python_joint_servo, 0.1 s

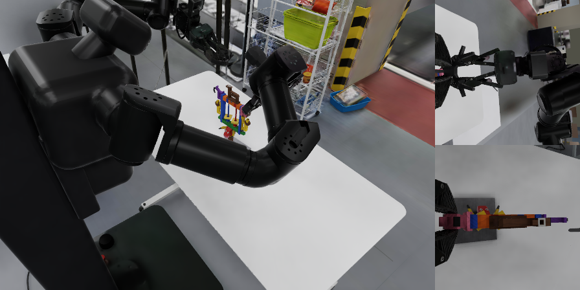R joints -68 -40 59 -107 -12 55 76, 468 -57 251, -4 50 -86, 100 8 0, 18. L joints -94 66 -97 -102 70 0 -52, 464 79 383, 3 -95 -32, -100 0 -8, 11. Camera -163 -689 924, 45 57 -69, 79 -61 1
right.servo_j([-1.195, -0.693, 1.038, -1.874, -0.213, 0.960, 1.321])
right.gripper.move(0.018)
left.servo_j([-1.639, 1.151, -1.687, -1.777, 1.223, 0.000, -0.908])
left.gripper.move(0.011)

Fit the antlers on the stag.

right.gripper.move(0.000)
left.servo_j([-1.547, 1.157, -1.602, -1.863, 1.310, 0.075, -0.777])
left.gripper.move(0.000)
